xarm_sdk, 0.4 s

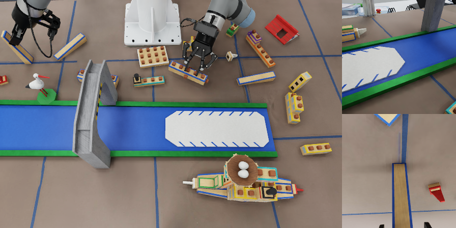R 190 -522 134, 0 -69 -72, 100 -1 1, 57. L 337 144 82, 67 -40 -63, -50 -87 3, 45. Camera 845 -9 791, -42 7 -91, 8 100 5
right.set_servo_cartesian([189.6, -522.5, 133.8, 179.5, 43.7, 89.1])
right.set_gripper_position(552)
left.set_servo_cartesian([336.5, 144.4, 82.3, 177.6, -51.0, -27.9])
left.set_gripper_position(441)

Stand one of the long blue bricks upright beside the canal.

right.set_gripper_position(557)
left.set_servo_cartesian([334.4, 142.0, 48.4, 180.8, -55.7, -31.6])
left.set_gripper_position(57)
